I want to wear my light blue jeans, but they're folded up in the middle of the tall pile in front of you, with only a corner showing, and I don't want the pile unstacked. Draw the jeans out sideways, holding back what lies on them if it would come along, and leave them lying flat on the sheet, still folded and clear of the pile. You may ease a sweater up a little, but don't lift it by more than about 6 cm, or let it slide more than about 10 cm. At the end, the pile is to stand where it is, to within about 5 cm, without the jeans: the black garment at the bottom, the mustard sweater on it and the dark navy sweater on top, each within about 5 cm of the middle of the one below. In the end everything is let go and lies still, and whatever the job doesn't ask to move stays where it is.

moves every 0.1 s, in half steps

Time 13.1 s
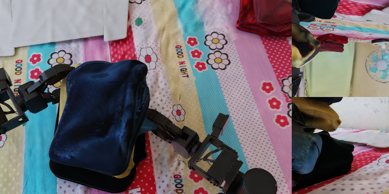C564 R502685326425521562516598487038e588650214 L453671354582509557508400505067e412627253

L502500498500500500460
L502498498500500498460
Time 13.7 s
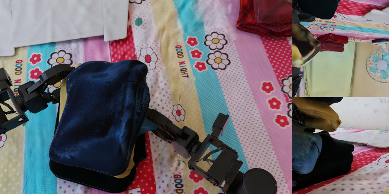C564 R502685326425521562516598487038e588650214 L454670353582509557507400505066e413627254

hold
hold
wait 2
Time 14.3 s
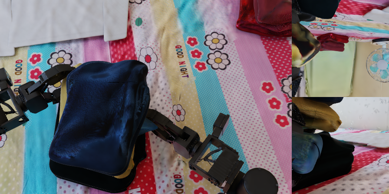C564 R503684326424521562516598487037e589650214 L454670353582508556507400505066e413627254

R549498501 L490500498500496502490
R563498502 L482498499e489510482
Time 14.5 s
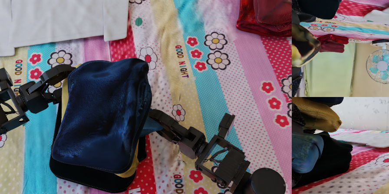C564 R507684325424521561516598487036e592649214 L454671353582509557508400506066e412627253

R573500502 L468496496500492498490
R579502501 L462494499500492500490
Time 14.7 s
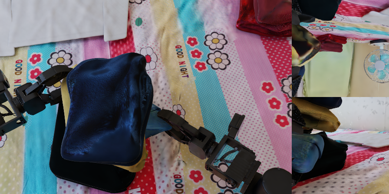C564 R512684325424520562516598487036e595647213 L452670353581509558507400506065e411628251

R563504502 L467496500502492500490
R565508502 L473492501502494500490
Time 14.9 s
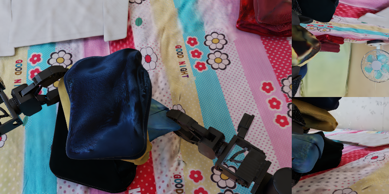C564 R519683325424520562516598487036e599645213 L449670352579509560507400506064e410629249

R573506500 L476494499500494498490
R567508503 L477494502
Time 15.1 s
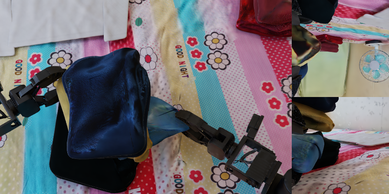C564 R525683325424520561516598487036e602643212 L447670352579509561507400506064e410629249

R565506502 L485496501
R571504500 L491498502
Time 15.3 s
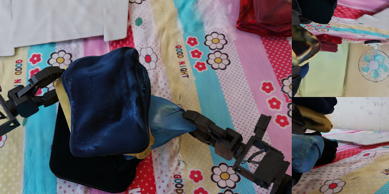C564 R532684324424520561516598487036e605641212 L446670352578509561506400506064e410629248

R565506502 L493498503
R556504503 L493502503
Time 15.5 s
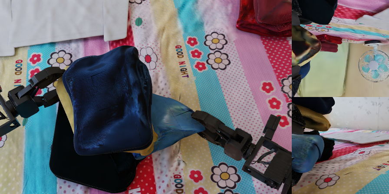C564 R537684324424521562516598487036e608639212 L446671352578509561506400506063e410629249

R557502501e514490501 L493504503
R555504502e512490502 L493506503
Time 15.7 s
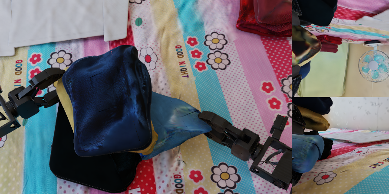C564 R542684324424521561516598487036e609638212 L446672352578509561506400507063e410629249

R548504503 L495504505
R542502502 L495500505
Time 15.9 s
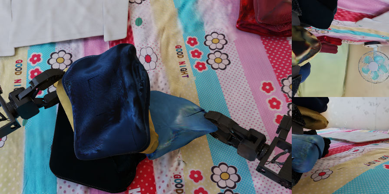C564 R547684324424521562516598487036e611637213 L446673352578510561507400507063e410628250

R540502502 L495498505
R539500499 L497496504
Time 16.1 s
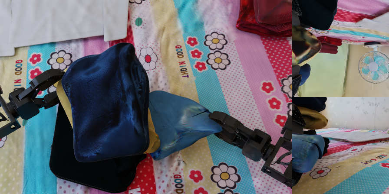C564 R550684324424521562516598487036e612636213 L446674352578510561507400507063e410628250

R541500500 L497496506
R540500502 L497494504
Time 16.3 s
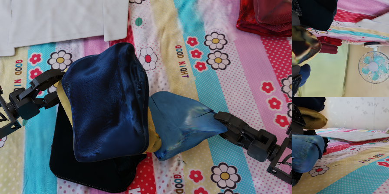C564 R553684323424521562516598487036e614634213 L446674352578510561507400507063e410628250

R540502502 L497492504
R540502502498502498490 L497492504
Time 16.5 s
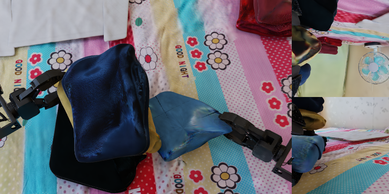C564 R557685324425522562517598486036e615633214 L446674352578510561507400507063e410628250

R540504502 L495490505
R537508499496500497490 L497494504
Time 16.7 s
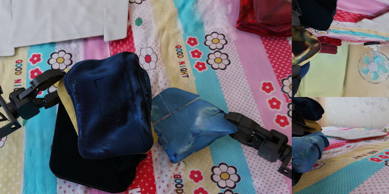C564 R561685323425523562518597485036e616632214 L446674352578509562507400507063e410628250

R539514499495500495490 L497494504
R548516503495500493490 L498496502
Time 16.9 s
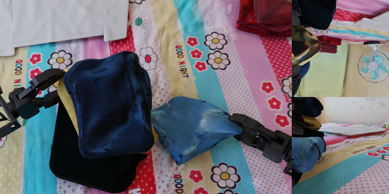C564 R565687323425526561520597483036e618630216 L445673352578509562507400506063e410628250

R556520503495500493490
R536512503
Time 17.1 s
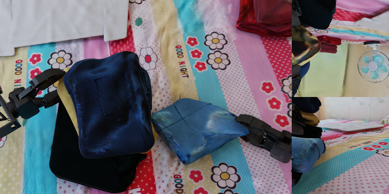C564 R571689323426529561522596482036e619629217 L445673352578509562507400506062e410628250

R532510502497500495490
R535510499497500495490
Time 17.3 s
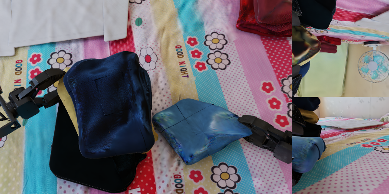C564 R573691323426531560524595481036e620628218 L445673352578509562507400506062e410628250

R540510502497502495490e504496511
R530508502
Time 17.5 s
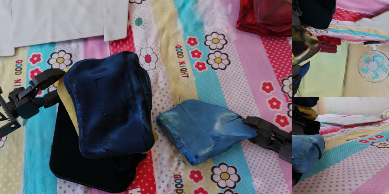C564 R576692322427533560525595479036e620628219 L445673352578509562507400506062e410628250

R526504505498500498490
R517502505
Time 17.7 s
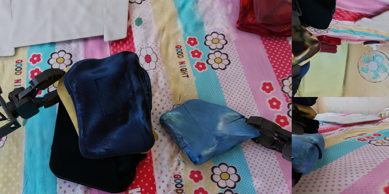C564 R579693323427534560526594479036e621627220 L445673352578509562507400506062e410628250

R514500503
R514500501
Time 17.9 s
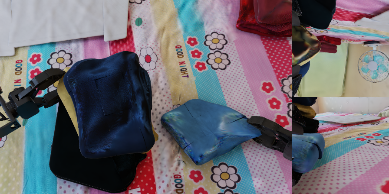C564 R580693323427534559526594479036e621627221 L445673352578509562507400506062e410628250

R516500501
R516498501
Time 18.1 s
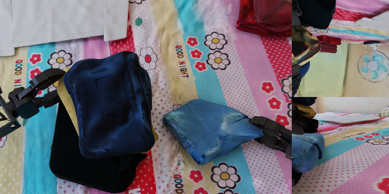C564 R582693323427534559526594479036e621626221 L445673352578509562507400506062e410628250

R516498501
R512500502
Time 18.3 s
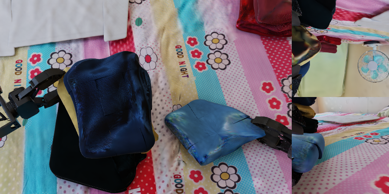C564 R583693322427534559526594479036e622626222 L445673352578509562507400506062e410628250

R506500503
hold
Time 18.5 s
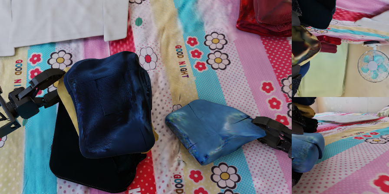C564 R583693323427534559526594479036e622626222 L445673352578509562507400506062e410628250

hold
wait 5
R500498500500500500518
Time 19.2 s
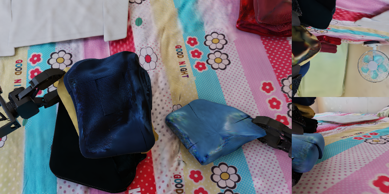C564 R584693323427534559526594479036e622626222 L445673352578509562507400506062e410628250

R500498500500500500518
R507498495500500500515
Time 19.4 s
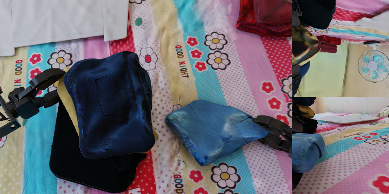C564 R584692323427534560526594479048e622625222 L445673352578509562507400506062e410628250

R512498488498500500507
R530498473
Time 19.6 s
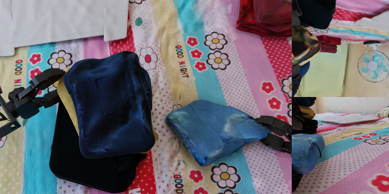C564 R586692321427534559526594479052e623624222 L445673352578509562507400506062e410628250

R544498462
R549488459
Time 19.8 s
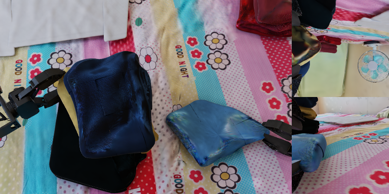C564 R590691318427534559526594479052e625622220 L445673352578509562507400506062e410628250

R548476461
R532450472
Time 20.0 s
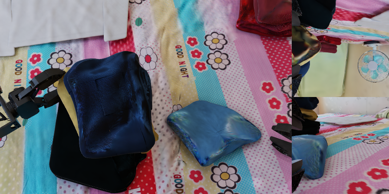C564 R594688315427534560526594478052e626619218 L445673352578509562506400506062e410628250

R516430481
R477430491502494500500
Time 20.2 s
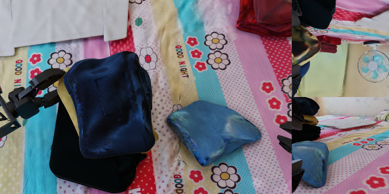C564 R595679314427534559526594478052e629614214 L445673352578509562506400506062e410628250

R446438496504488503500
R429456498503486505500
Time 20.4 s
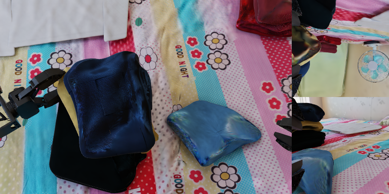C564 R591674314425532557525595480052e630613213 L445673352578509562506400506062e410628250

R431474501503486505500
R428480502501486504500
